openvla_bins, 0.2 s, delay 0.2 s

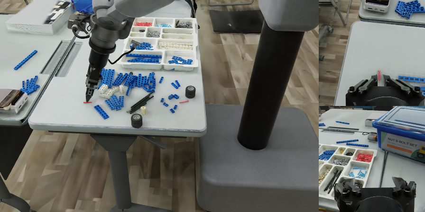R 121 -468 1255, -79 55 28, -17 -62 76, 88. L -208 -24 885, -34 74 58, -8 -64 77, 12. Camera 568, 0 -77 -64

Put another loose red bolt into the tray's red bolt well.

128 128 128 128 128 128 255 129 130 130 128 128 128 36
